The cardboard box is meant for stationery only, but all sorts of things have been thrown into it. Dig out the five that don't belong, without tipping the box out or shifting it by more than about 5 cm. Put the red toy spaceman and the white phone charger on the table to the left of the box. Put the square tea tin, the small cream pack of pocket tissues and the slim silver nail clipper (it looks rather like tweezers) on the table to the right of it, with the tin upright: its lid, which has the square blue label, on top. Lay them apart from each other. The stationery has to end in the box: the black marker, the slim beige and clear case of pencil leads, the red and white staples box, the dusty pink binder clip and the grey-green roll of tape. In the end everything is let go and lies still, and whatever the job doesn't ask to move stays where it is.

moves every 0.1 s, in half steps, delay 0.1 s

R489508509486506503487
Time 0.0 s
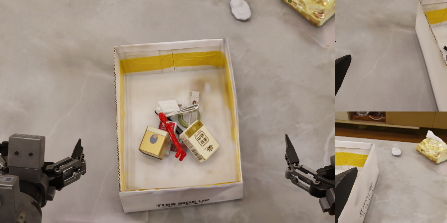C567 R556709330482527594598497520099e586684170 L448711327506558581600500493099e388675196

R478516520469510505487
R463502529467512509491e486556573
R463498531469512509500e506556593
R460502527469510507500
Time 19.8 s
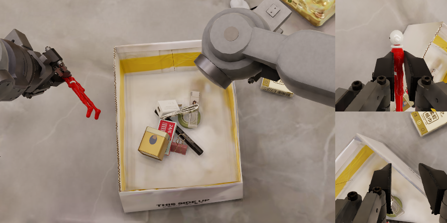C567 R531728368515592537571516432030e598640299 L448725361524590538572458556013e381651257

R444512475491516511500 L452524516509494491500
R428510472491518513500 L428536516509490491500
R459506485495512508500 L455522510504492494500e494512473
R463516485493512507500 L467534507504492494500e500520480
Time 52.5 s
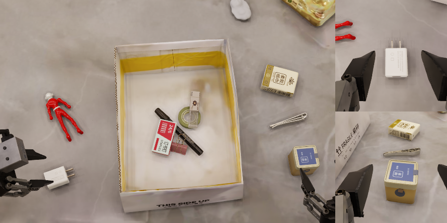C567 R566745324477539589597502524069e641652227 L439749323560576523536500407052e373622254

done
